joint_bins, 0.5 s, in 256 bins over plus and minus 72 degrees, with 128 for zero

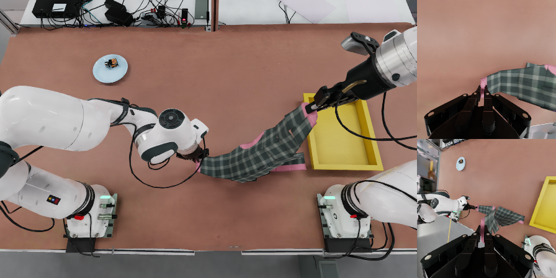R joints 27 -56 8 -139 30 98 20, 184 -238 512, 0 47 -88, 20 -87 -46, 11. L joints -21 4 -48 -149 -7 157 -63, 159 82 120, -5 -15 -99, 2 -99 15, 11. Camera -101 26 1038, 36 1 -93, 0 -100 -1

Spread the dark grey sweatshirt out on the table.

128 121 129 127 130 124 133 0 110 99 140 120 97 112 147 1
